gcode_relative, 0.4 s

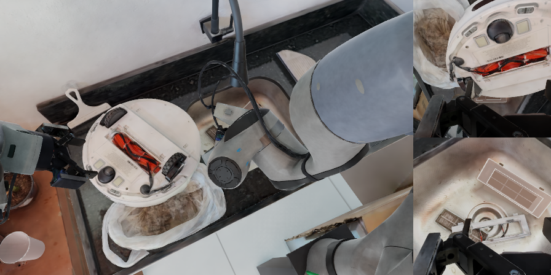R 434 -260 208, 47 -48 -74, -67 -74 5, 87. L 461 156 370, 3 -47 -88, 100 8 0, 88. Camera 142 -2 947, 40 -18 -90, -42 -91 0

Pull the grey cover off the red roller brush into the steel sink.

T1 G91 G1 X-0.2 Y0.3 Z-0.4 A0.0 B0.2 C0.2 S88.0
T2 G91 G1 X0.0 Y0.0 Z0.0 A0.0 B0.0 C0.0 S88.0
